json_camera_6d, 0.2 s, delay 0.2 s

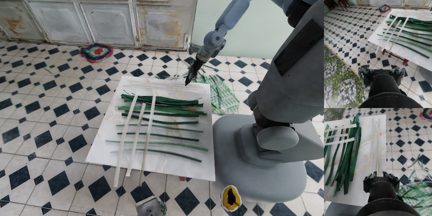R 155 -161 995, -36 62 70, 10 -72 69, 30. L -80 313 478, -36 26 90, 88 -22 41, 103. Camera 722, 0 -60 -80
{"right": {"position": [0.155, -0.161, 0.995], "rotation": [-0.929, -0.317, -0.191, 0.103, -0.718, 0.688], "gripper": 0.030}, "left": {"position": [-0.080, 0.313, 0.478], "rotation": [-0.307, -0.940, 0.147, 0.883, -0.223, 0.414], "gripper": 0.103}}

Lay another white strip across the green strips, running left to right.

{"right": {"position": [0.155, -0.159, 0.999], "rotation": [-0.929, -0.316, -0.191, 0.103, -0.719, 0.687], "gripper": 0.000}, "left": {"position": [-0.080, 0.313, 0.478], "rotation": [-0.306, -0.941, 0.147, 0.883, -0.223, 0.412], "gripper": 0.103}}
